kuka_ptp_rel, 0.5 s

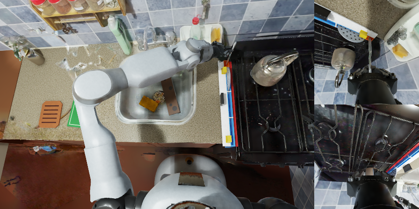R joints -158 40 114 128 -110 36 23, 325 -459 533, 68 17 -71, -25 97 0, 23. L joints 142 74 -88 -80 69 -16 -1, 624 -189 554, 40 -68 -62, 86 50 0, 10. Camera 148 7 1363, 26 16 -95, 3 -99 -16

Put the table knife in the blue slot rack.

R: GRIP(23.9)
L: PTP_REL {A1 4.99, A2 1.04, A3 1.93, A4 1.66, A5 2.41, A6 4.47, A7 0.38}
L: GRIP(4.4)
